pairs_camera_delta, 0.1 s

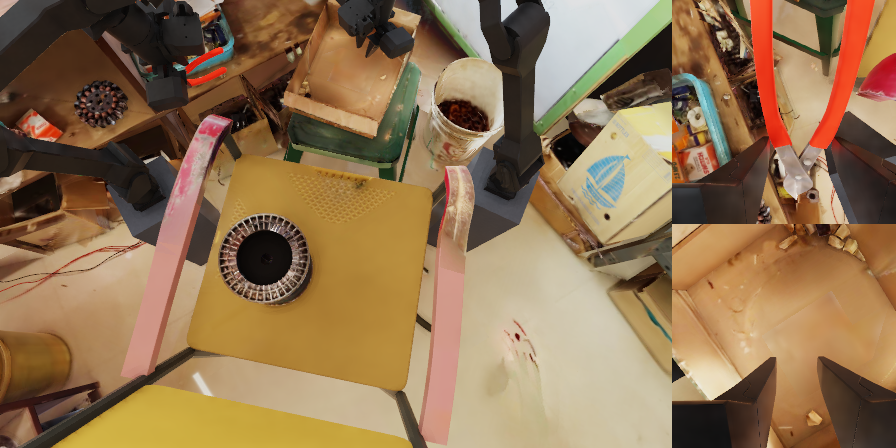R 62 -376 836, -19 40 90, -60 -77 22, 26. L -277 -277 713, 14 7 99, 16 98 -9, 36. Camera 903, 0 -25 -97

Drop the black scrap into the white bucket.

R: position x=-60 y=+24 z=-3 rotation rx=+0.2 ry=-4.8 rz=-2.8 grip=+1 | L: position x=+0 y=+0 z=+0 grip=-36
